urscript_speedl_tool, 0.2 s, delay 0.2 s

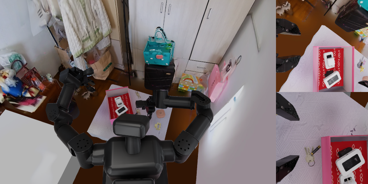R 56 1250 568, -30 95 -6, -19 1 98, 65. L -352 1134 759, 41 90 10, 22 0 -97, 25. Camera 1304, 0 84 54, 100 -1 0

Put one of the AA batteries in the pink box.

speedl(in_tool([0.033, 0.055, 0.011, 0.05, 0.04, -0.14]), a=5) # right
rq_move(53) # right
speedl(in_tool([0.000, 0.000, 0.000, 0.00, 0.00, 0.00]), a=5) # left
rq_move(174) # left
